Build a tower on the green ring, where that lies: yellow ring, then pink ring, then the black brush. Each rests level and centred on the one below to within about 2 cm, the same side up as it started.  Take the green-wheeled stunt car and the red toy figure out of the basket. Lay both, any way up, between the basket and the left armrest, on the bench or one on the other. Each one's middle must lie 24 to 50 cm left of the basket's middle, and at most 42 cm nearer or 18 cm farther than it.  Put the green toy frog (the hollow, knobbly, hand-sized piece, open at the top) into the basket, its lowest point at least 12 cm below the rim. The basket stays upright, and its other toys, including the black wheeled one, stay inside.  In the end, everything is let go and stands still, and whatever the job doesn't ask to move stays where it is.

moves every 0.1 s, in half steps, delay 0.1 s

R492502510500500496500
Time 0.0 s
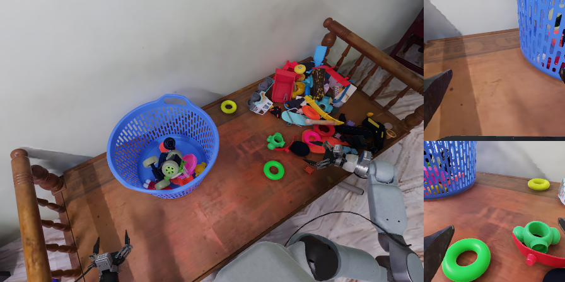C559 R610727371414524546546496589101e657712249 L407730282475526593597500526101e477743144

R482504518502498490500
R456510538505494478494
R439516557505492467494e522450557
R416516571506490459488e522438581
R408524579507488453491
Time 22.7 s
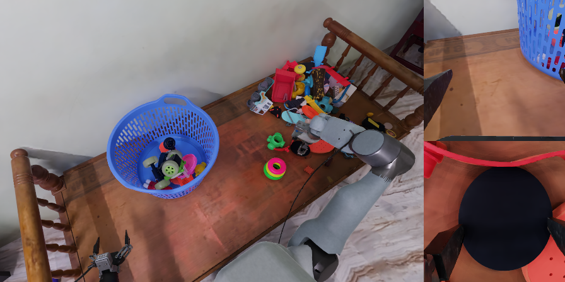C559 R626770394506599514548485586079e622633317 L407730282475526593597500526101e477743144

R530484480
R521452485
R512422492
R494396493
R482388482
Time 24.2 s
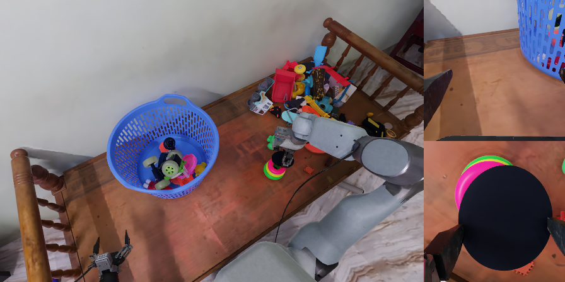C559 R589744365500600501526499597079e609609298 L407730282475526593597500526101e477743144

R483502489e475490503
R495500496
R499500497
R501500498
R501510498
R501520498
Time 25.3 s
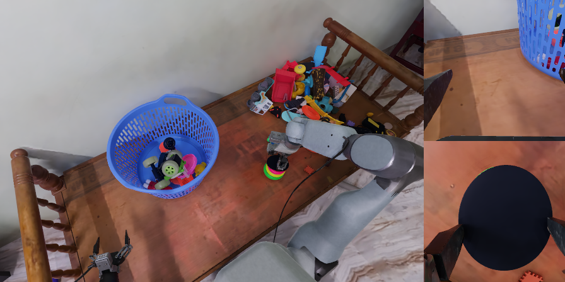C559 R584749362499600500523501597079e604610302 L407730282475526593597500526101e477743144

R502506496
hold
hold
R500502500500500500523
R500500500500500500523
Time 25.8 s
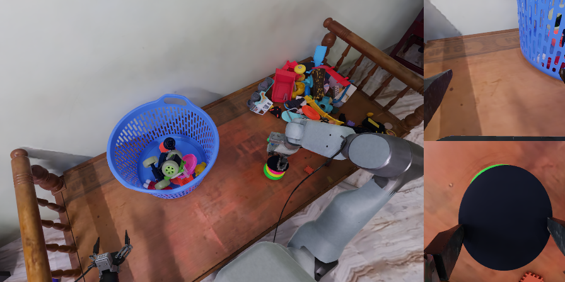C559 R585751362500600500523500597079e604610303 L407730282475526593597500526101e477743144

R498500499500500500520
R498500499500500500506
hold
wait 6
R500490500 L507488503497502501500
R500480500 L513478505496504500500
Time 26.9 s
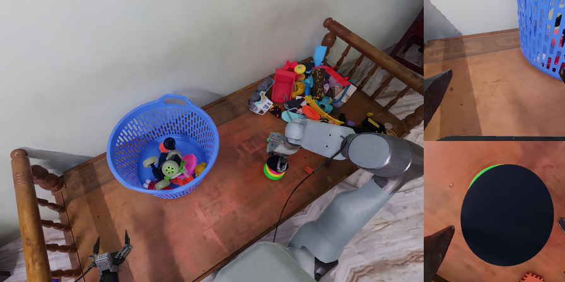C559 R585751362500600499523501597101e603609302 L407730282475527593597500526101e474741143

R507454505 L529444514490510502500e419454475
R512434507 L541422517486512503500e364376436
R534428523504480502500 L558404522482518506500
R553432529504460502500 L568402524481520505500
R559446529503462499500 L569396527487520505500e387326490
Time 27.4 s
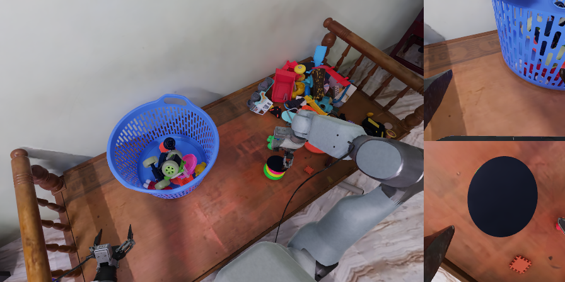C559 R589738363499600499512501599101e604606296 L417712286486537592599500515101e450719136

R553456529502466501500 L573398528493522506500e416356508
R539472521502478501500 L578406537506520507500
R528480516502488501500 L578412546516520504500
R512490507 L588438565517520501500
R506496507 L584454583519518501500
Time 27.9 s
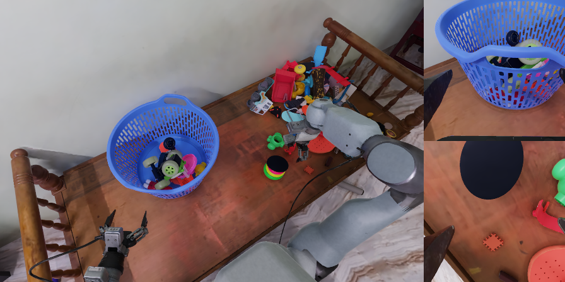C559 R598730367499600499489501599101e608606292 L437688297502534594600503496101e428691142

L580480599496518498500
L565494610473516497500
L536496611457512499500
L519508604447508497500
L505538596447500502500
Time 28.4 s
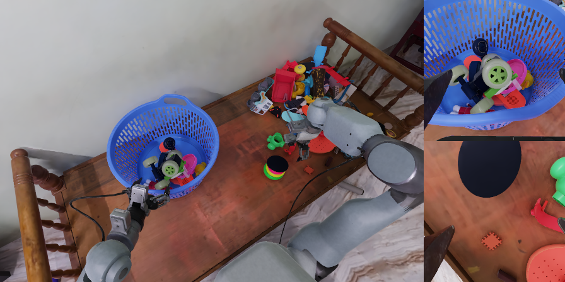C559 R599730368499600499488501599101e608606293 L456686322518551584598497481101e406668178

L487578588440492509500e575256646
L479584571450490511500e598302634
L473574560460490512500
L481554540472494505500
L487530527483496504500e568440559
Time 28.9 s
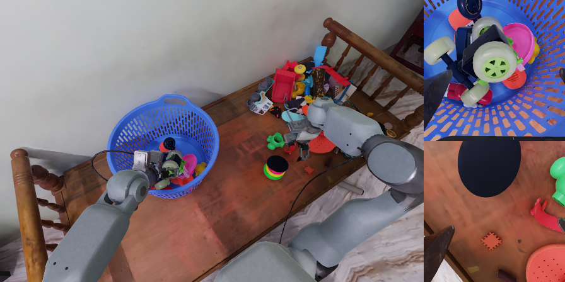C559 R599730368499600499488501599101e608606293 L458705339513583554599494485101e421623213

L486510514494496504500e537468524
L491500507
L495498502
hold
hold
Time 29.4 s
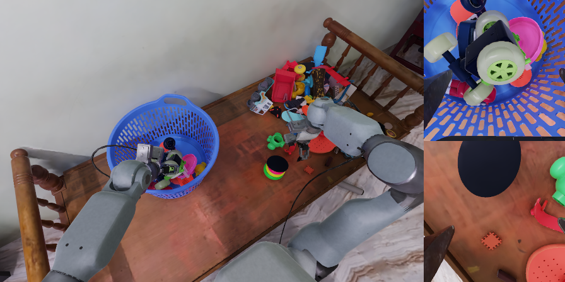C559 R599730368499600499488501599101e608606293 L457708342511586550599495487101e430616220

hold
L498510499497498501500
L499524497494496504500
L503556497487492510500e559464546
L506582496482490516500e579462570
L501578509488494512500
L500568526
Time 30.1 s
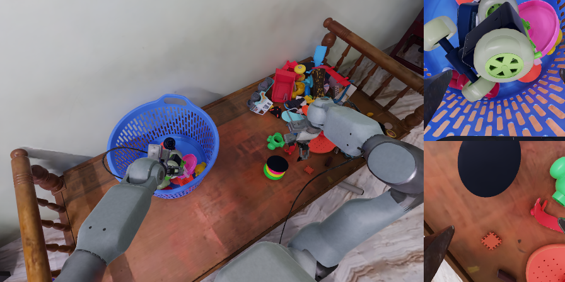C559 R599730368499600499488501599101e608606293 L458719342501590543600502493101e439612229

L498550525
L500532520
L497514512500500500460
L498506504500500500460
L499502502500500500460
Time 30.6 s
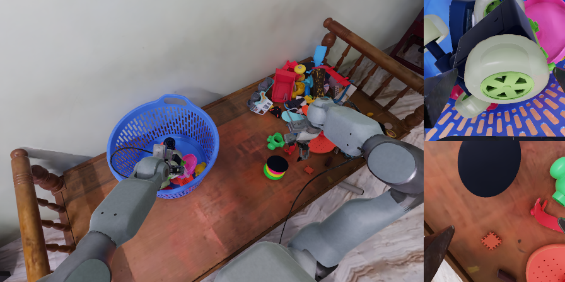C559 R599730368499600499488501599101e608606293 L458728347501591542600502493083e439615238

L500502500500500500460
L500502500500500500460
L500502500500500500460
L500502500500500500460
hold
